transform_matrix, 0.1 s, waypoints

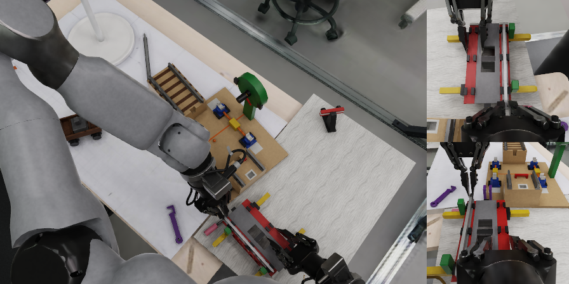R 294 13 53, 11 76 -64, 99 -15 0, 30. L 249 130 65, -6 -41 -91, -99 15 0, 6. Camera 91 35 1016, 29 24 -93, 64 -77 0
right matrix: 0.092 0.989 0.114 0.294 0.633 -0.147 0.760 0.013 0.769 0.002 -0.640 0.053; gripper: 0.030
left matrix: -0.136 -0.989 -0.056 0.249 -0.901 0.147 -0.409 0.130 0.413 -0.005 -0.911 0.065; gripper: 0.006

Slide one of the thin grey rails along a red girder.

right matrix: 0.095 0.989 0.118 0.293 0.631 -0.151 0.761 0.013 0.770 0.002 -0.638 0.053; gripper: 0.019
left matrix: -0.129 -0.990 -0.056 0.248 -0.896 0.141 -0.422 0.122 0.425 -0.005 -0.905 0.065; gripper: 0.000
